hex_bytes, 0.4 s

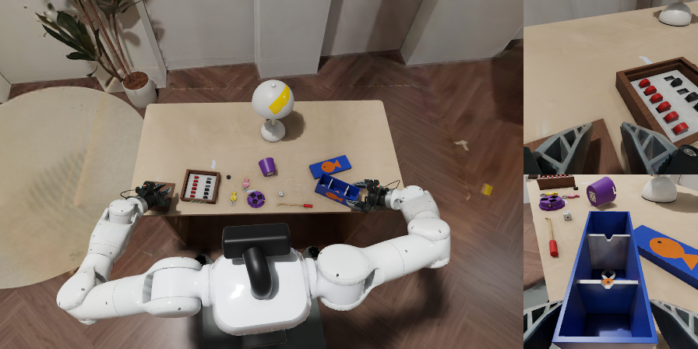R 362 1197 551, -73 57 38, 45 -2 89, 77. L -400 1186 573, 37 59 72, 89 -1 -45, 25. Camera 1251, 0 88 47, 100 0 0

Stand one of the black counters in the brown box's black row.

7C38077E87FC9E77F81496FD66F7346D882F8E3B77
